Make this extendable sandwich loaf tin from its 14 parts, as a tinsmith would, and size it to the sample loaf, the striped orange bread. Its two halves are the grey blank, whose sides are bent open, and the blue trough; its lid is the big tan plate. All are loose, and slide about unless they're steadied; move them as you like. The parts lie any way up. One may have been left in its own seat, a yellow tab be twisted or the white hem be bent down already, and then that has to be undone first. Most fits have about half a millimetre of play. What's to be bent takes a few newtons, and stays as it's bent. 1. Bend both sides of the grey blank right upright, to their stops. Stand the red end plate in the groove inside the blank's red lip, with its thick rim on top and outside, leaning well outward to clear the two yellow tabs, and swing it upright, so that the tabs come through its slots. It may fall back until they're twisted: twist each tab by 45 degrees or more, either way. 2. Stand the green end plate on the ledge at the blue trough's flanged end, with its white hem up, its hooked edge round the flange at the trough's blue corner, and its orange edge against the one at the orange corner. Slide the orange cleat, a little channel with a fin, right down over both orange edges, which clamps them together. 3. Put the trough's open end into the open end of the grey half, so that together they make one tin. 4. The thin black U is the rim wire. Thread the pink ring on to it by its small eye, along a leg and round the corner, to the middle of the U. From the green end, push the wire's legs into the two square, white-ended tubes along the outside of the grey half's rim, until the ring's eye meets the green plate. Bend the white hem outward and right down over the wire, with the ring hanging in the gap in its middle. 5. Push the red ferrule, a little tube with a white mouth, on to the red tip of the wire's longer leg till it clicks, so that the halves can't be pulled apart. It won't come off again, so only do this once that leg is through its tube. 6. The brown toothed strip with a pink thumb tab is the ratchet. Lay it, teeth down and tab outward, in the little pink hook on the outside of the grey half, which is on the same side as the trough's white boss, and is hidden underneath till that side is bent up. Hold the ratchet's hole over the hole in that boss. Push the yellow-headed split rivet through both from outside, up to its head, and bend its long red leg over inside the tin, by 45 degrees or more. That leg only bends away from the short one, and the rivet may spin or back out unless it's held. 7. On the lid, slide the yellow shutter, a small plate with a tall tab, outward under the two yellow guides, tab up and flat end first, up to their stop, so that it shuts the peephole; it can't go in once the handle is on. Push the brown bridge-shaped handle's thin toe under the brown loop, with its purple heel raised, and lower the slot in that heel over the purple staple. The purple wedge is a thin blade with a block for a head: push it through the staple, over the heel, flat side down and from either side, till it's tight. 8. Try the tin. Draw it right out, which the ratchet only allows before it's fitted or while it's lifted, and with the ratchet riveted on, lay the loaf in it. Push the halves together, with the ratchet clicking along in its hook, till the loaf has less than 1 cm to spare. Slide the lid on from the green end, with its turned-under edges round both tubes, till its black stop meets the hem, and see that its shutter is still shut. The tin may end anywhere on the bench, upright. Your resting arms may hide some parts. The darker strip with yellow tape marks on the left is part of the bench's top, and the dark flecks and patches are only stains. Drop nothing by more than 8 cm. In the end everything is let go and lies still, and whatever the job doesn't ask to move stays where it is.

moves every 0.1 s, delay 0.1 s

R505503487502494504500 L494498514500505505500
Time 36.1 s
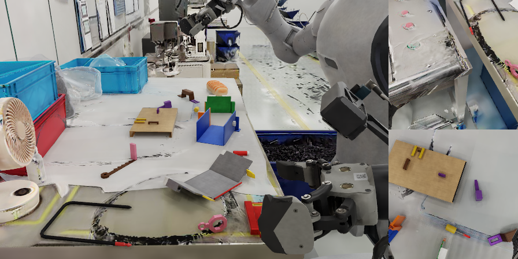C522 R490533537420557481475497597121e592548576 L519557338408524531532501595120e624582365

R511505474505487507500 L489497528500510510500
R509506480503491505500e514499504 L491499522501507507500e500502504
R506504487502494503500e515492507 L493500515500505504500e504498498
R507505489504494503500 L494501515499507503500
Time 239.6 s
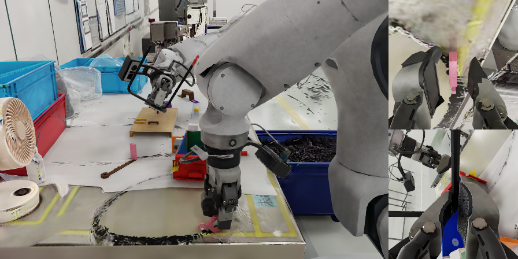C522 R476568452495518402449584518006e544532546 L512597373499600501527501404022e565484344

L499506501e496499504
L499506501e496499504
L500503499499500500478
L500501500499500500478
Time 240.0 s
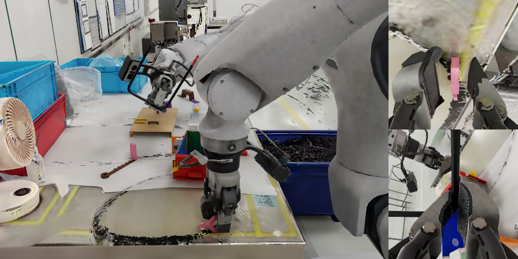C522 R476568452495518402449584518006e544532546 L511599374498600501527501404012e564484344

L500500500500500500489
L500500500500500500494
L500500500500500500494
L500500500500500500494
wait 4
R503498500501504493495 L499485501
R506496500502509487495 L498471502499501501494
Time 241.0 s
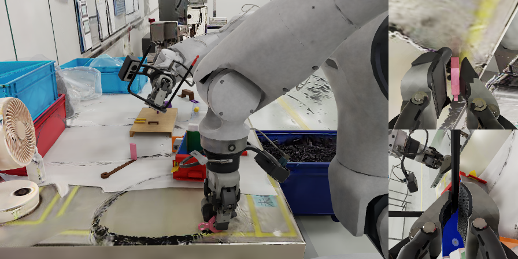C522 R475568452493519402453586520006e545531547 L512597374499600500527500404007e565483345

R506496501502506492495 L496477502
R507496501502506492495 L492482506498505505494
R507495501502510487495 L488481511496509507494
R511493501502511485495 L481478518495512511494
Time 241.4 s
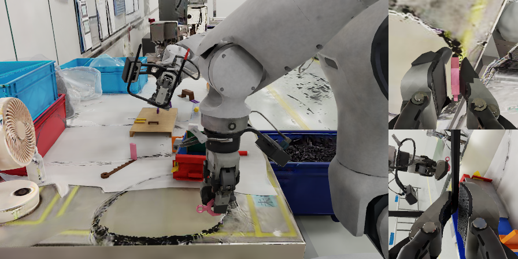C522 R478566452484523404471592527006e549528553 L509588376493600498521499402007e567479346

R510494502503511486495 L478479520494514512494
R510494501503511486495 L479480521494514512494
R510493500502511485495 L478480521494514513494
R510493500502511485495 L479480521494514513494
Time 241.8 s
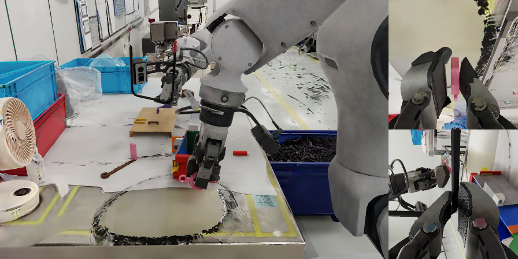C522 R481564452473532409498594533006e553525559 L500580384474596493503494400007e567474350

R509492501502511486495 L479480522494514512494
R509491500502511486495 L479480522494514512494
R509491500503511486495 L478480522494514512494
R510491499503511486495 L479480522494514512494
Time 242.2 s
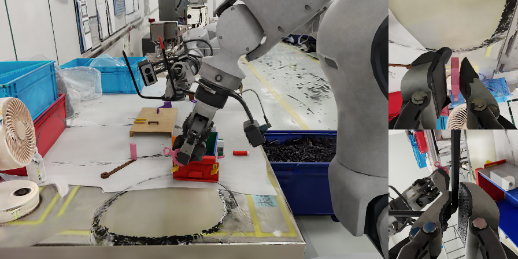C522 R484563453466542416526590535006e556522563 L491572393457590492485485402007e567470355

R509491499502511487495 L479480522494514512494
R506494499501506493495 L479480522494514512494
R503496499 L479480521494514512494
L480480521494514512494
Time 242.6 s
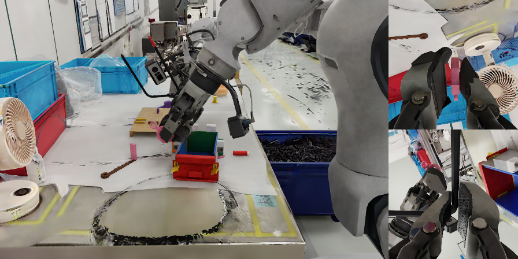C522 R487561453464548420540586533006e557521564 L483564402440580496470473408007e566468360

L480480522494514512494
L480481522494514512494
L479481522494514512494
L479480521494513512494
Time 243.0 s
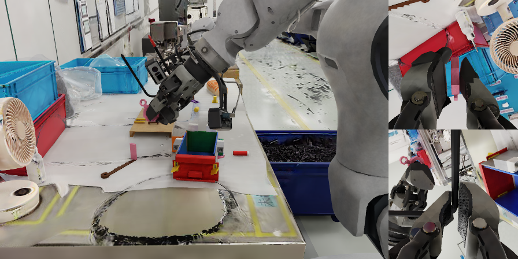C522 R487561453464548420539586533006e558521564 L475556411427568503459460418007e566466365

L479480520494513513494
L479480521494514513494
L479481521494514512494
L479482520494513511494
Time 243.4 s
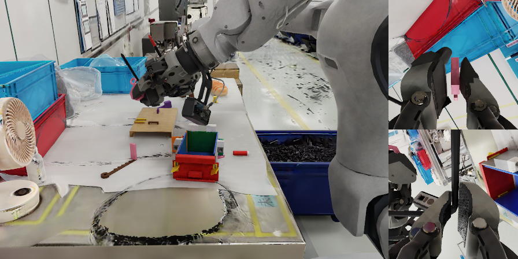C522 R487561453464548420539586533006e558521564 L466548420417554514453446431007e564465370

L480482520494513512494
L480482520494513512494e497495523
L480483520494513512494e497494528
L478480519493513512494
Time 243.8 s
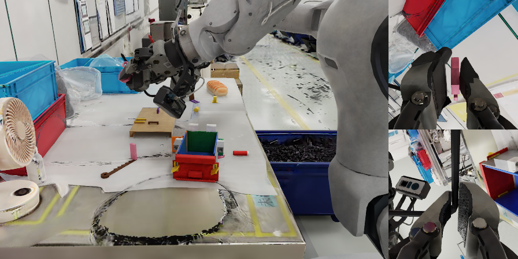C522 R487560453464548420539586533006e558521564 L458540429413541527451433444007e563464376

L479480519493513512494
L479481519494513512494
L482485518495512511494e494501528
L487490511496507507494e498498530
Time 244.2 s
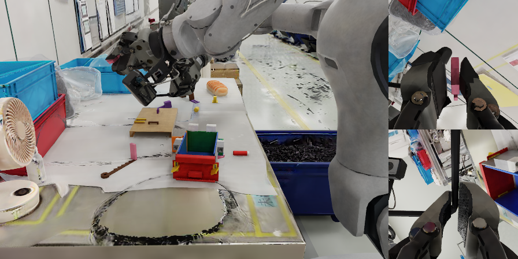C522 R487560453464548420539586533006e558521564 L451532438413528541455421458007e561465383

L490493510495506506494
L490491510497507506494
L491494510497506506494e496503520
L494497506498503503494e499501524
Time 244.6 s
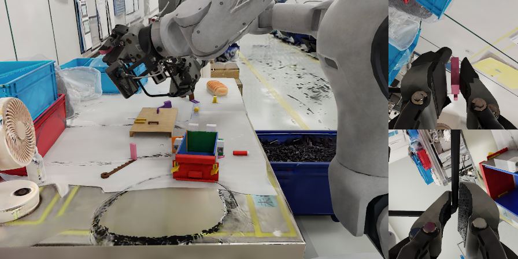C522 R487560453464548420539586533006e558521564 L447529442415522547459416465007e559465390

L499503505498502502494
L501503504
L502506505e500502515
L502507505499501500494e500502517
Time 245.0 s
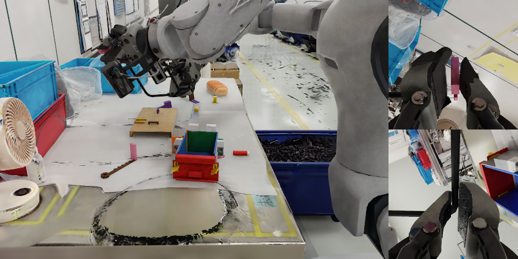C522 R487560453464548420539586533006e558521564 L447530444415521548460415466007e559466396

L502506504
L502505503499501501494
L502505504
L502505503
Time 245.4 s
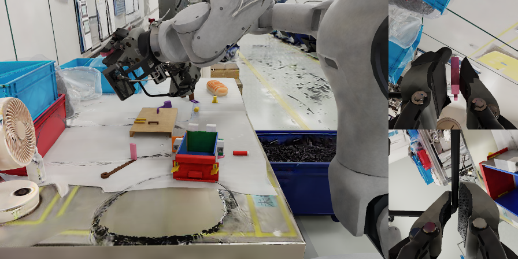C522 R487560453464548420539586533006e558521564 L448532445415521549460414468007e559466400

L501502502
Le500501506
Le500501506
hold
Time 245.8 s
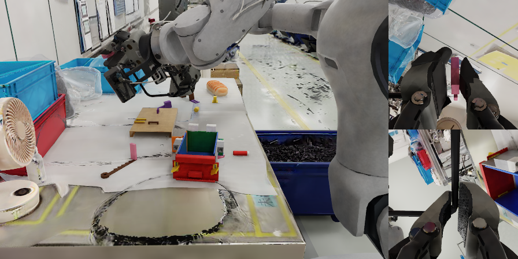C522 R487560453464548420539586533006e558521564 L448533445416521549460414469007e559467400

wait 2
L501501501
L502502502501500501494
L503503502
L503505502501500501494
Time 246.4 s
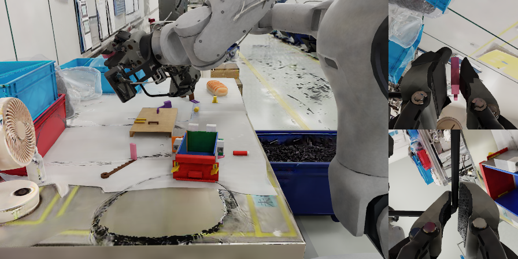C522 R487560453464548420539586533006e558521564 L449533446415520549461414468007e559467401

L503505502
L503507503
L503507503
L503507504
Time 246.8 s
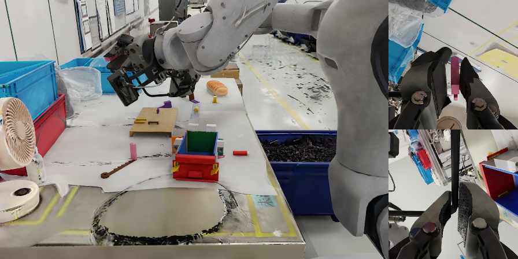C522 R487560453464548420539586533006e558521564 L450535446415519549462413468007e558468401

L502505503
L502505503
L503505502
L503505502
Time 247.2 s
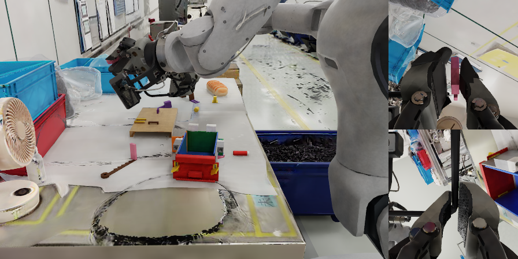C522 R487560453464548420539586533006e558521564 L450536447415519549462413468007e557468401

L502505502
L502506503
L502505503
L502503502
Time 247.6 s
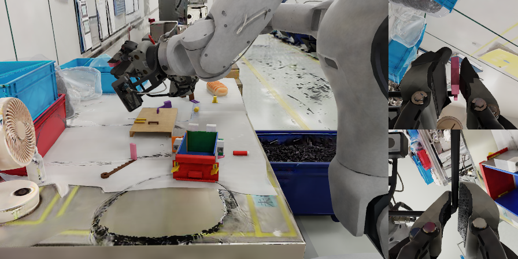C522 R487560453463548420539586533006e558521564 L451538448415519549462413468007e557469402

hold
hold
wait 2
L504509504
L507517507
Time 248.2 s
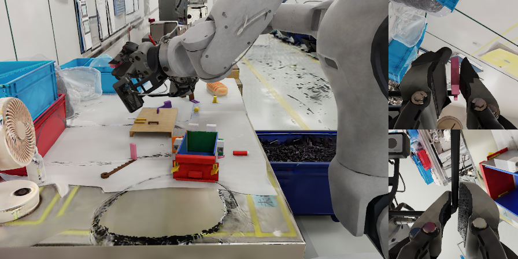C522 R487560453463548420539586533006e558521564 L451538448415518549463413467007e556470402

L510523508
L508519507
L506515505
L504509503
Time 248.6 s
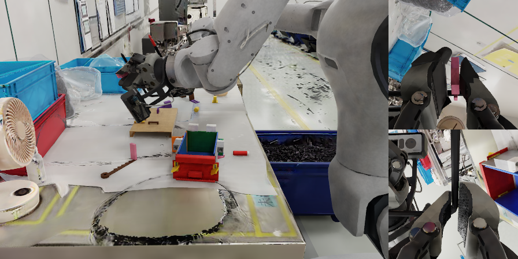C522 R487560453463548420539586533006e558521564 L455546451415519549462413468007e555472404

L503507502
L503507503
L503508503
L503508503
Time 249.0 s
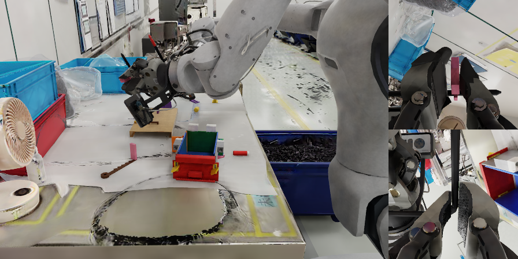C522 R487560453463548420539586533006e558521564 L456548451415519549462413468007e554474404

L503507502
L503507503
L503506502
L502504502
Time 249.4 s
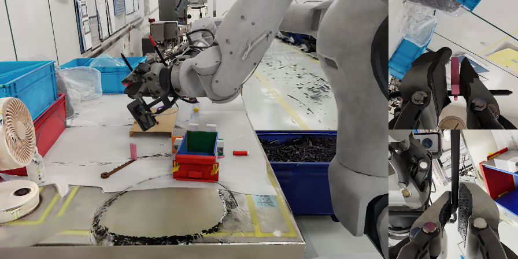C522 R487560453463548420539586533006e558521564 L457551452415519549462413468007e553475405

hold
hold
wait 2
L500500500500500501514
L500500500500500501513
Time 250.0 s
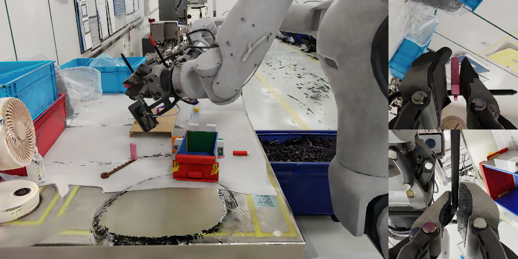C522 R487560453463548420539586533006e558521564 L457551452415519549462413468008e553475405

L500500500500500500510
hold
hold
hold
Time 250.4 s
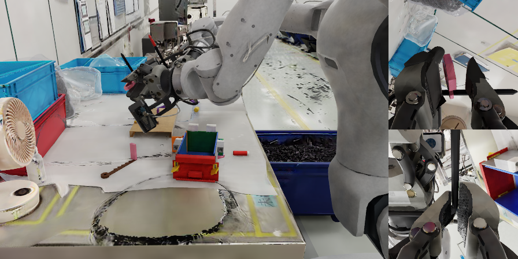C522 R487560453463548420539586533006e558521564 L457551453415519549462413468018e553475405

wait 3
L505499497
L510498495
L513497493
L512497492
L511497493
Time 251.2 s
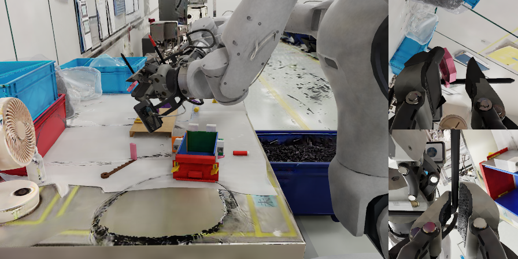C522 R487560453463548420539586533006e558521564 L462550450415519550462413468018e554473404

L509498494
L507498496
L506498496
L506498497
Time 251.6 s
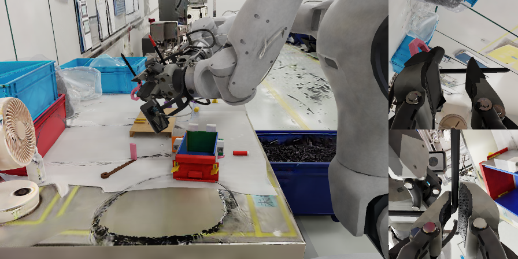C522 R487560453463548420539586533006e558521564 L465550448415519550462413468018e555471402

L506498497
L506498497
L503498497
L501499498
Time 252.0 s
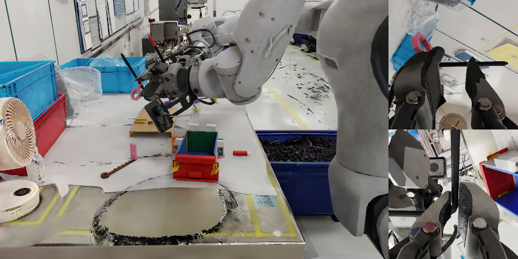C522 R487560453463548420539586533006e558521564 L467549447415519549462413468018e556470401

hold
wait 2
L502500485
L504500470
L502501472
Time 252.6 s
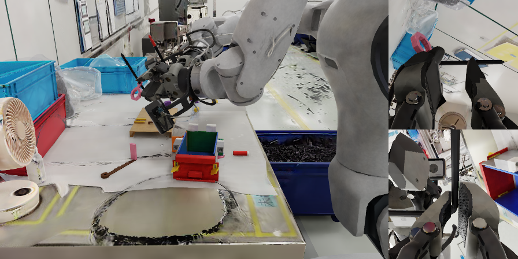C522 R487560453463548420539586533006e558521564 L468549442415518550462413468018e556469399

L502500473
L504500469e503497493
L502500472e502497497
L502501472
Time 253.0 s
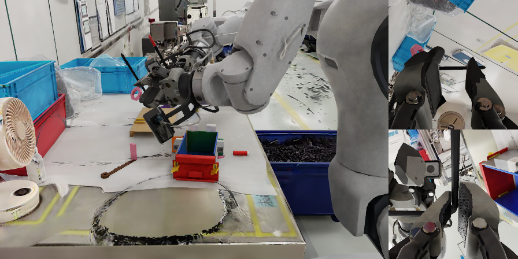C522 R487560453463548420539586533006e558521564 L468549431415518549462413467018e557468393

L504501469
L503501472
L501501488520495489500e501500477
L501500498540492479500e502503458
